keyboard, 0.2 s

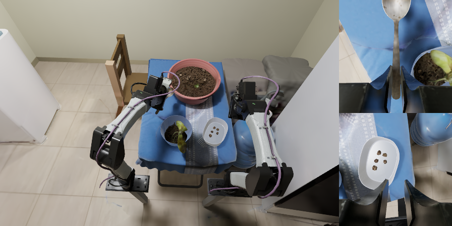R 309 777 457, 12 83 54, 98 -1 -19, 25. L -47 817 544, 29 78 56, 89 0 -46, 12. Camera 988, 0 86 52, 100 0 0

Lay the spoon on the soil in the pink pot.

L> d33 r10 w35 e1 x12
